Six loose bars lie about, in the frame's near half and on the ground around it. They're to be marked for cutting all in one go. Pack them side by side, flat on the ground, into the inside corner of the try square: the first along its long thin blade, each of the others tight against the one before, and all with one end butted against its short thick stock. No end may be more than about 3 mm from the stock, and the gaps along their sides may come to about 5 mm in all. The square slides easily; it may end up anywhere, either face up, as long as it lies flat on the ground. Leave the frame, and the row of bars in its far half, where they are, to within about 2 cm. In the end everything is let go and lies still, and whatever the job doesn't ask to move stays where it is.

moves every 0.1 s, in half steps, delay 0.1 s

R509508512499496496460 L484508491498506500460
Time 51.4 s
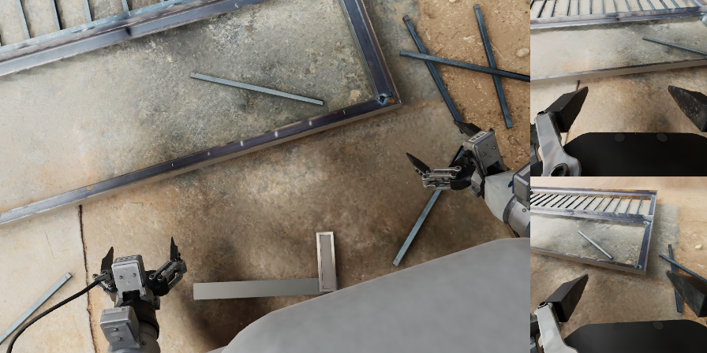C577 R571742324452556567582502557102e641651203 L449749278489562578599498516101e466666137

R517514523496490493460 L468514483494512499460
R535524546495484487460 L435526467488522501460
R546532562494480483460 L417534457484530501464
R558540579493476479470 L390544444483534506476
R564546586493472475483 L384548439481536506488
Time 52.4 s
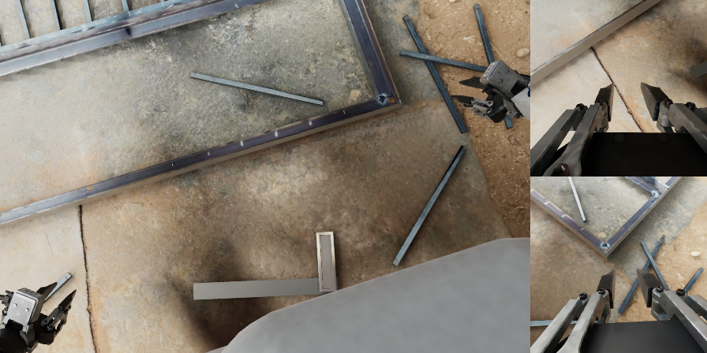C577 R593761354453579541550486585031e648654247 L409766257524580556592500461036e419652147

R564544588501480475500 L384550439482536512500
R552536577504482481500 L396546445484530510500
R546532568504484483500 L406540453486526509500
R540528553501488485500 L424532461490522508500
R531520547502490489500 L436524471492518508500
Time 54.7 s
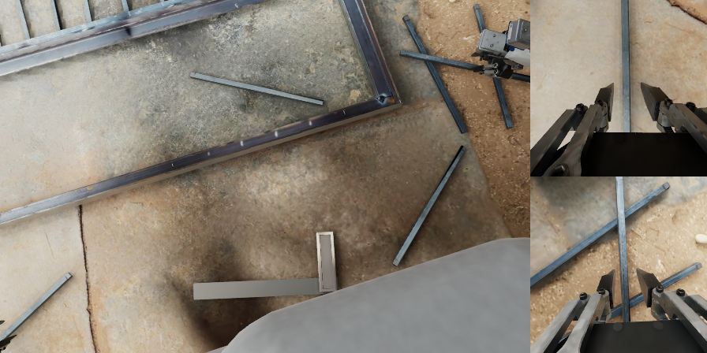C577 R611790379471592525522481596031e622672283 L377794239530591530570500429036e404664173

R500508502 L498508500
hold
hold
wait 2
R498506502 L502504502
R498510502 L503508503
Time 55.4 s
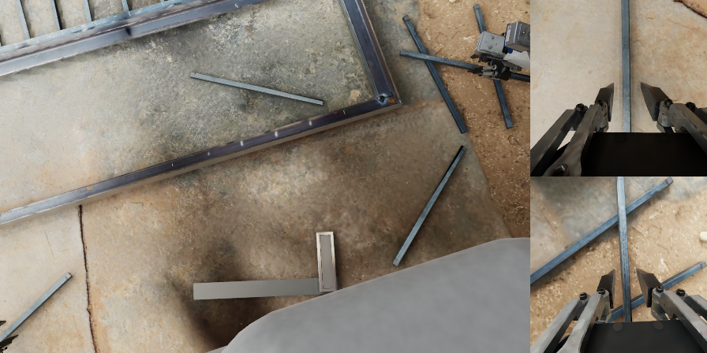C577 R612792379471592525523481595031e621673284 L377795239530591530570500429036e405666175

R498512500 L503508503
R500510500 L500508502
R500506500500500500488 L500508500
R500504500500500500488 L500506500
R502502500500500498474 L500502502500498500464
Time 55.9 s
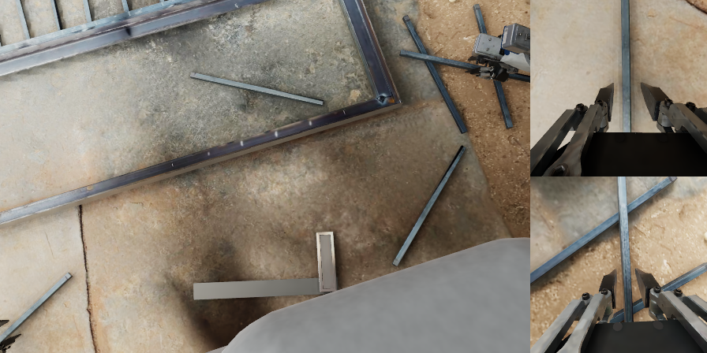C577 R611794379471592525522481596024e618674285 L377797240530591530570500429036e406667176

R500500500500500500479 L498500502502498502464
R498500500500500500489 L500500500502500500476
R498500500500500500489 L502500498500500500490
R500500500500500500489 L502500500500500500490
L502500500500500500490
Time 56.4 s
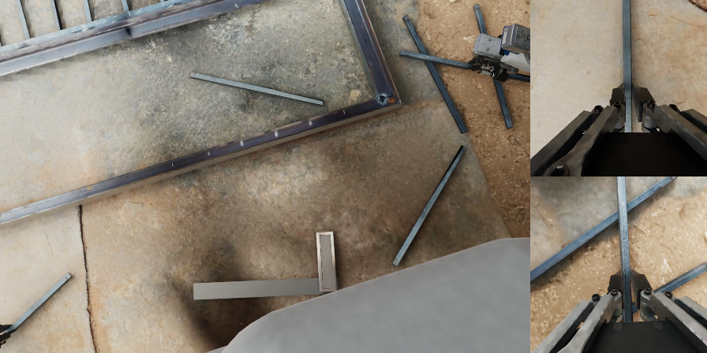C577 R611795379471592525522481596012e619673285 L377797240530590531570501429011e406667175

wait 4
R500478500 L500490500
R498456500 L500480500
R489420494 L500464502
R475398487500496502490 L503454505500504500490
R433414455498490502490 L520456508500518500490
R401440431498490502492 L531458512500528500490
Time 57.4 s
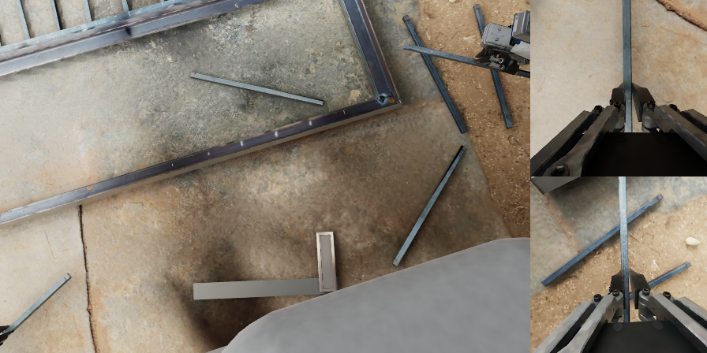C577 R611781377472593524523482596009e629669278 L378792239530591530570501428011e404662172

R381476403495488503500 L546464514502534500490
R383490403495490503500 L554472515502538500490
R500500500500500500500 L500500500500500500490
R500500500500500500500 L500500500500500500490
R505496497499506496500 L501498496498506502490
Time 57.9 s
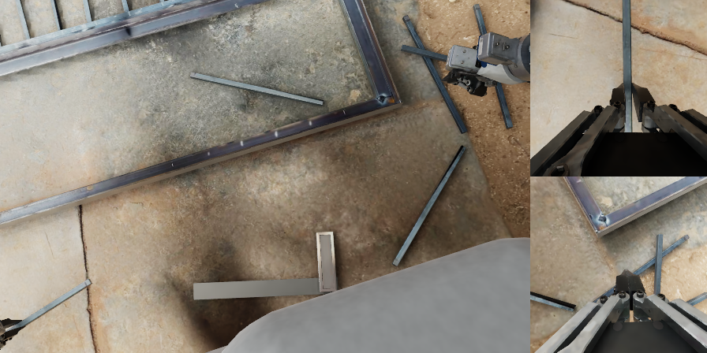C577 R593774363470593521518484597000e637665267 L386786241535591524554501416011e401657171

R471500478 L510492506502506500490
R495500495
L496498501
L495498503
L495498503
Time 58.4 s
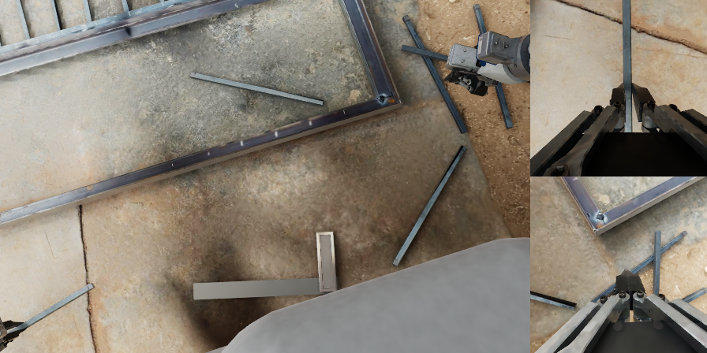C577 R591774362470593521519485597000e638665267 L387786241536591523552501414011e401657171

L497496503
L497496503
L497498503
L497498505
L497498505
R510502506500500500530 L516496509500502500490
R518502517500502500530 L536496513500506500490
R534502532498504500523 L572494521500512500490
R540502541498506498507 L596494526500514500490
R551504548498508498500 L622490533502518498490
R550504551496506499500 L632490535502520498490
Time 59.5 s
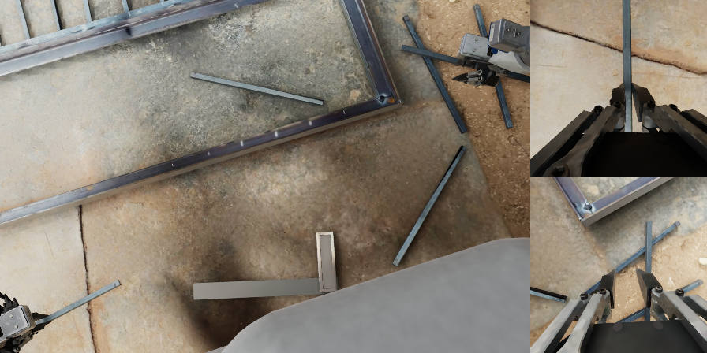C577 R598774368471594520521486597030e635666271 L402785245537591519545500411011e402657170

R551506548498508498500 L639490537502520498490
R544504544498508498500 L638490540503518497490
R535504531498506498500 L636488544503518497490
R527502531 L636488542502520498490
R521502520498502500500 L638486542502520498490
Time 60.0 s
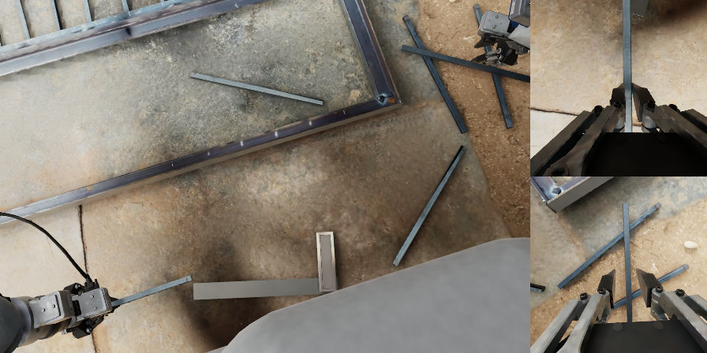C577 R608775378473594519526488596030e630667279 L435784253540591512530500405011e406663170

R516502515 L636486542503520497490
R508502510 L634488540503518497490
R503502503 L631488539502518498490
L618488536502518498490
L606488534502516498490
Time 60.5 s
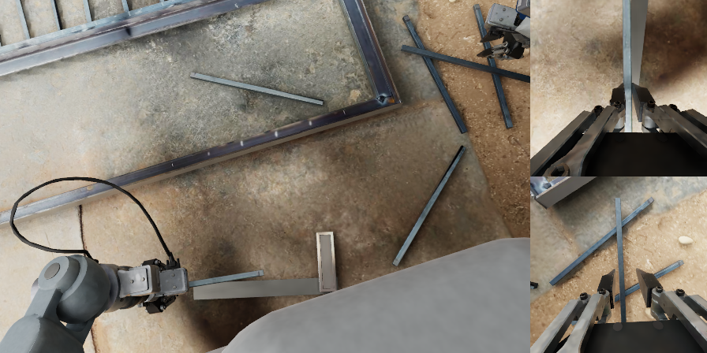C577 R611775380473594518527489596030e628667282 L465783260541591507515500401011e413675177

L584492527502512500490
L573492523502510500490
L548494514500506500490
L536494513
L514498507
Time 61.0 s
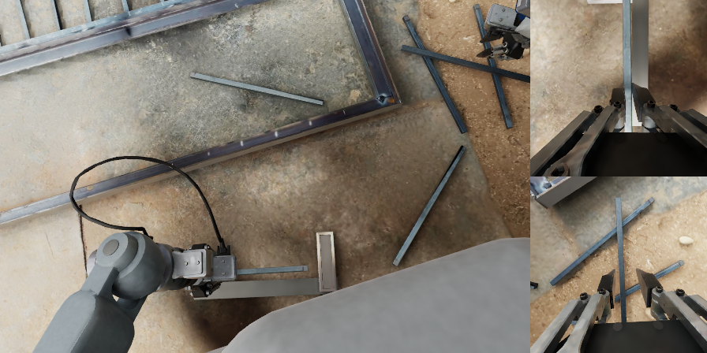C577 R611775380473594518527489596030e627667282 L485781266543590503505501400011e420685185

L507498505
hold
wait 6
R500508500 L502504500500502500490
R500518502 L502510500
R501532504502502502500 L504520499
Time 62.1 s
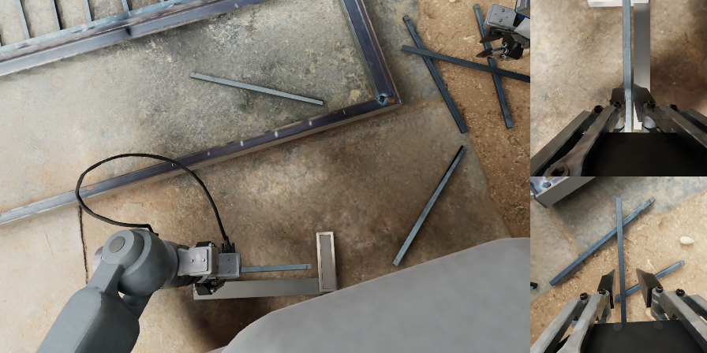C577 R611777380473594518526489596030e626668283 L487782267542591503504501400011e421686186

R503540505 L506526499
R506550501502502502500 L506532499
R505554503 L506536499500502500490
R506552501502502502500 L502536500
R504544501 L500534500
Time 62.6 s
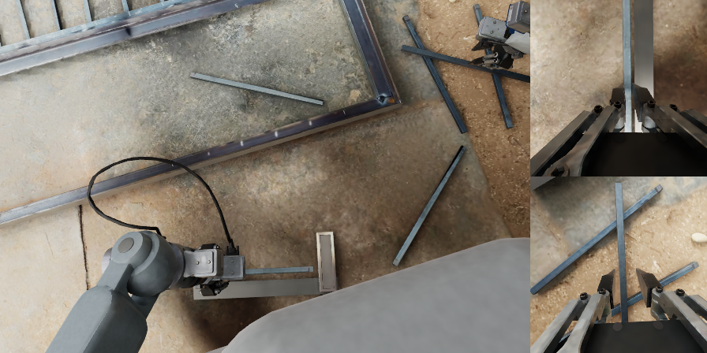C577 R610788381471593521526487596030e619672287 L489789266542591502503501400011e423688188

R508534498 L498532500
R506528501 L500528500
R506520501 L500522500
R504514501 L500518500
R504508501500502498488 L498514500
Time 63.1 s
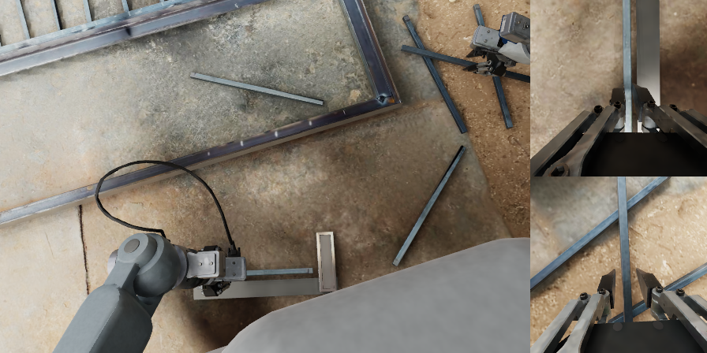C577 R610795381471593521527487595030e612673292 L489795266542591502503501400011e425690189

R502504502500500500488 L500510502
R502502502500500500474 L500504502500502500514
R502500502500502500480 L500502502500502500507
R502500500500500500489
R500500500500500500489
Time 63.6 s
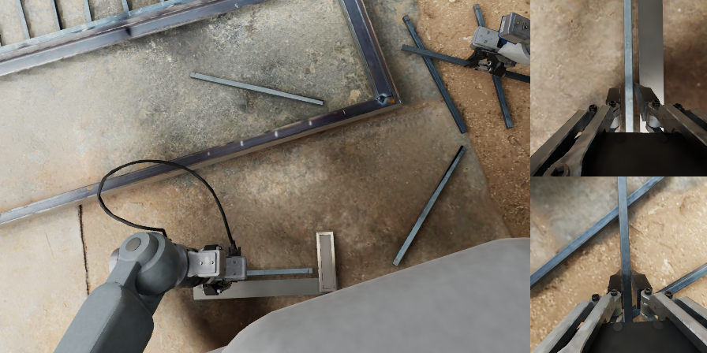C577 R611796381471593521527487595012e610673294 L489797267542591502503501400018e426690190

R502500500500500500489
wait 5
R500478500 L500488498
R500458500 L500476498
R479428488 L491458498
R453412473502494502490 L483448498
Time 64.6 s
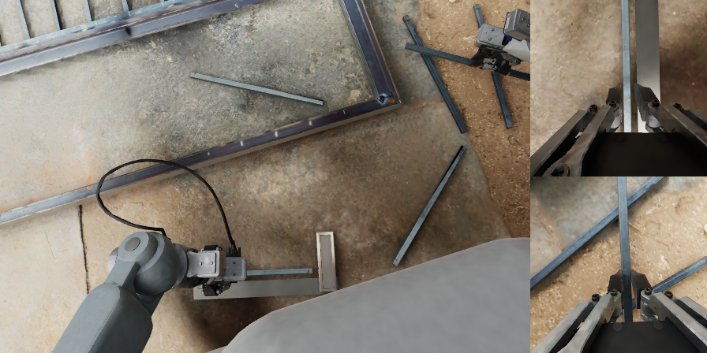C577 R612791380472594520529488595012e617672288 L489794266542591501502500400018e424689189

R418424444500488502490 L457450491
R394444427498488502490 L437454483
R380470411499488504490 L417466475
R382484409499488504490 L415474476
R390494407497488503490 L410484473
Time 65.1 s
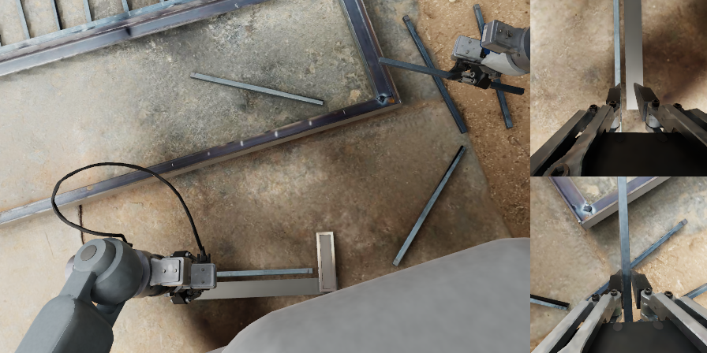C577 R595778366471594518524489596012e633669271 L477784263543590501502500400018e416681184

R388496410497490503490 L409490475
R388498410498490502490 L410494473
R385500406498490502490 L410498473
R385502402497490503490 L419500475
R385500404497490503490 L425500477
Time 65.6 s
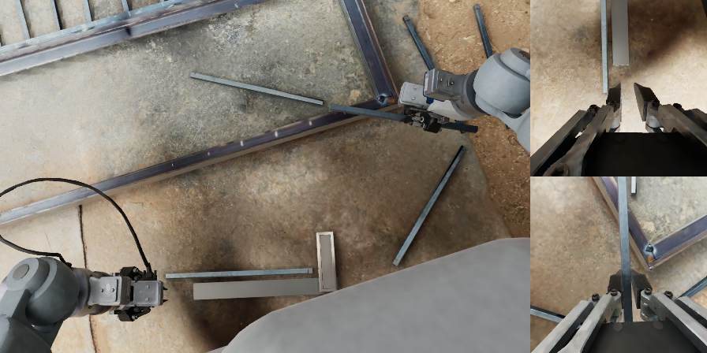C577 R569779344469594513517492598012e635670261 L455781255543590501502501400018e406669178

R387500406497490503490 L437500481
R387498406497490505490 L441500482
R387498406497492505490 L454500487
R389500405497492503490 L461500488
R387500404497490503490 L472498494
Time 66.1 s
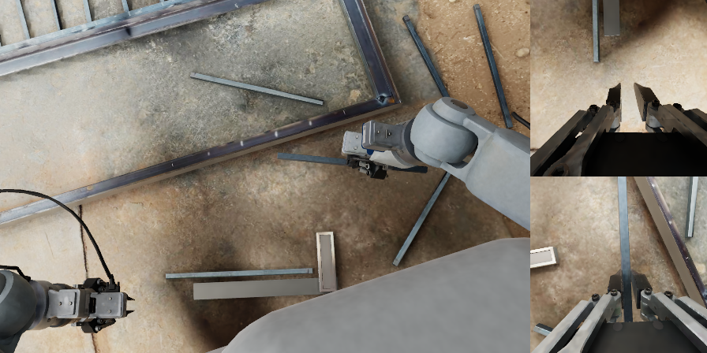C577 R540780318468594508510495599012e628679254 L439781250543590501502501400018e402661176

R387498406497490503490 L478500494
R387498406497492503490e378596365 L489500498
R386496402493498506490e375574368 L496500499
R396498406493498506490
R397498412495496503490
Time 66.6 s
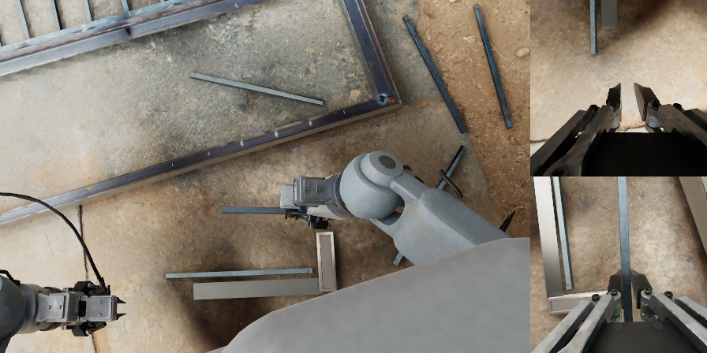C577 R513782295468595503502498600012e606695234 L435781249542591501502500400018e401660176

R406498416496494501490e411520429
R409498420495494503490
R431502435495496503490
R445502446e451502464
R461502461498498500490e460500468
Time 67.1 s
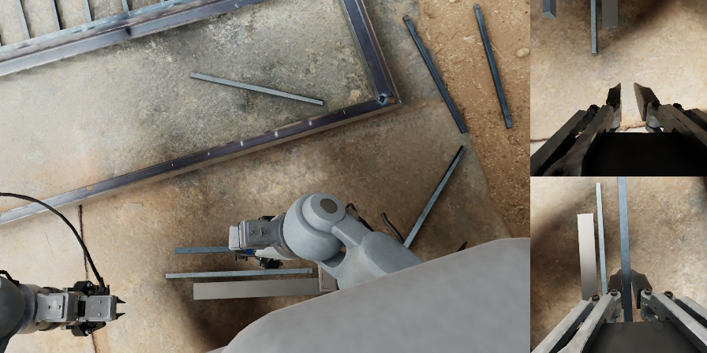C577 R493782278467594499497500600012e589700221 L435781249542591502502501400018e401660175

R468500468
R486500485
R494498493
hold
hold
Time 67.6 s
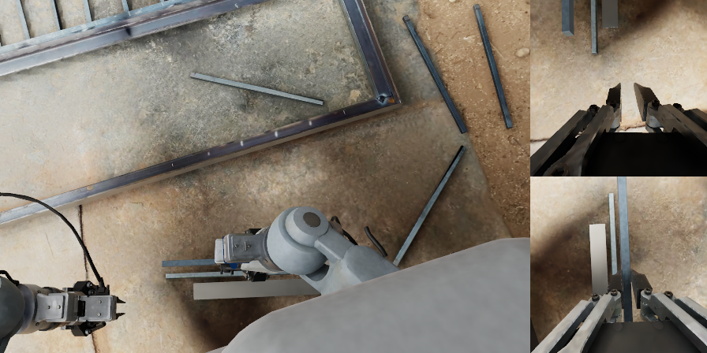C577 R487782272467594498496501600012e583700217 L435781249542591502502501400018e401660175

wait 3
R498508498
R496516501
R496534501
R497548505
R499552504
R501550504
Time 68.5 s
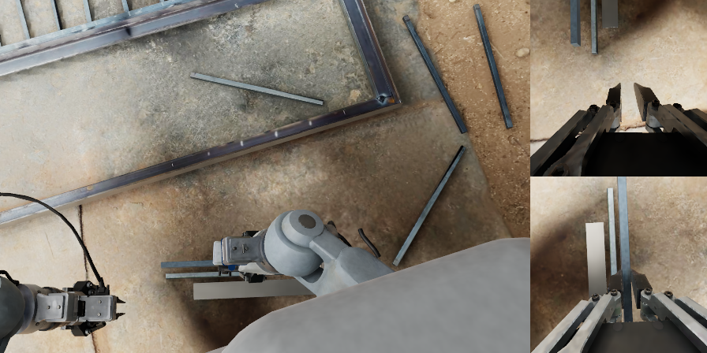C577 R486789272466594498496501600012e581700216 L435781249542591502502501400018e401660175

R503542503
R503536503
R503524503
R501516504
R501508506500500500514e507504515
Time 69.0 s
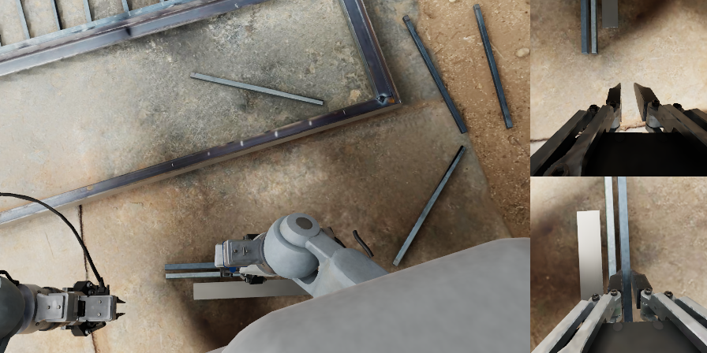C577 R486797272467594497496501600012e578700217 L435781249542591502502501400018e401660175

R499504506500500500506e507504515
R503502505
R502502502
R504504501
R504504501
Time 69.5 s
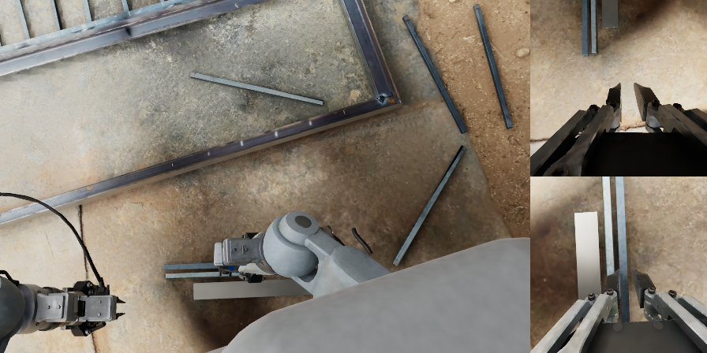C577 R485798273466594498496501600018e580701219 L435781249542591502502501400018e401660175

R504484501
R504464501
R527442511500492502500
R553434517500482502500
R591448533502474502518
R608458544501468504518
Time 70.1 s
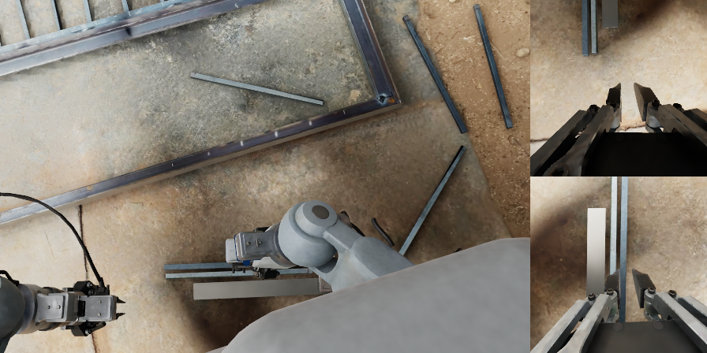C577 R493787273466594493487503599021e589699222 L435781249542591502502501400018e401660175

R626478552502470502512
R625486555504470501500
R627494548500470502500
R630496551500470502500
R632500551502470500500e588448565
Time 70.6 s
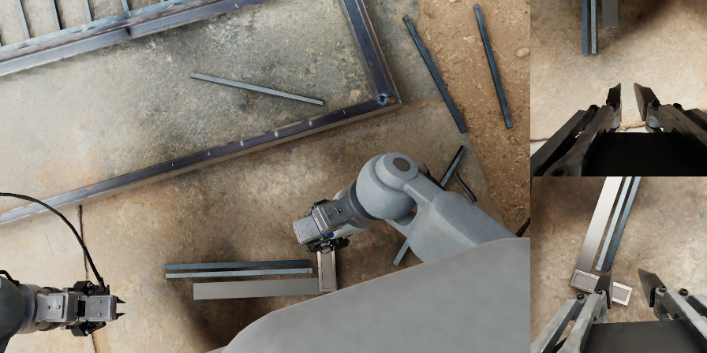C577 R523782282465592482458502591035e613692234 L435781249542591502502501400018e401660175

R631500549500470498500e585442570
R633500549500468498500
R631500545500470500500
R631502547500472500500
R631500545500472498500e548440559
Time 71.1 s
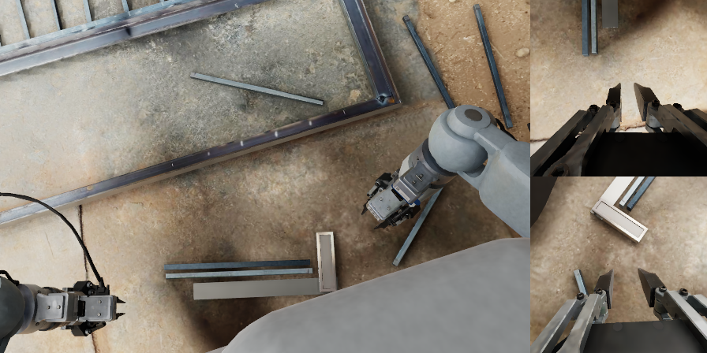C577 R554781292470591472433501574035e630679248 L435781249542591502502501400018e401660175

R618500542500474498500e541442559
R606502536500476498500
R580502528498482498500
R571500525500486498500
R551500520500490498500e515466533
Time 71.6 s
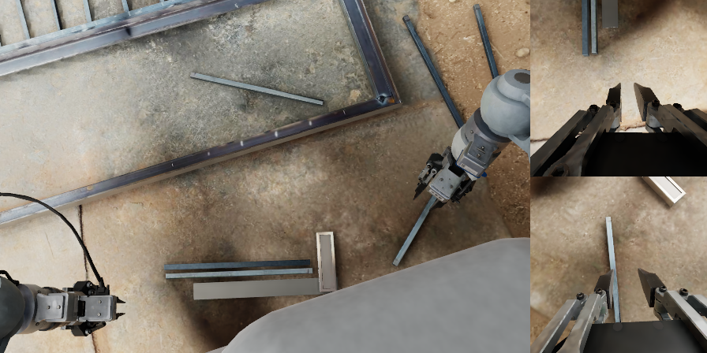C577 R577781299476591465419501559035e637669257 L435781249542591502502501400018e401660175

R538500514500494498500e516464535
R522500507
R511500504
R505500503
R503500505
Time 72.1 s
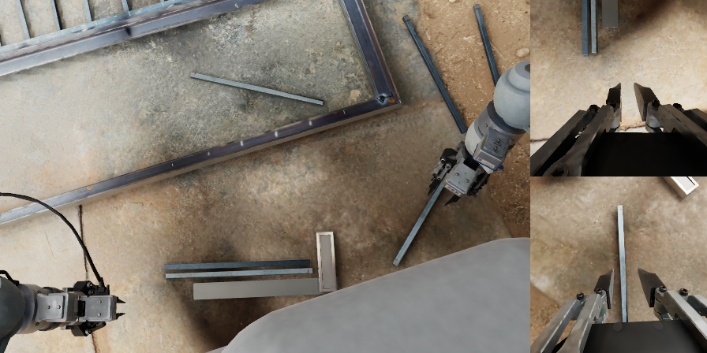C577 R584781301479591464416502554035e640664262 L435781249542591502502501400018e401660175

R503500505
hold
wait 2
R502508500
R504518499
R503536497
